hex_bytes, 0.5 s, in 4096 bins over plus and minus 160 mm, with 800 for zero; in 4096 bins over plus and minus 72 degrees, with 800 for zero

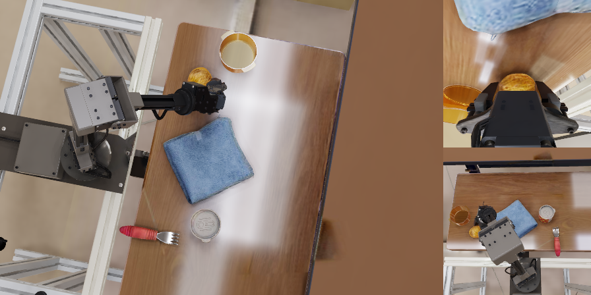R -41 1145 310, -11 90 42, -97 0 -24, 49. Camera 1170, 0 99 15, 100 0 0

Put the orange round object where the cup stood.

8227FF8557F18067F1000
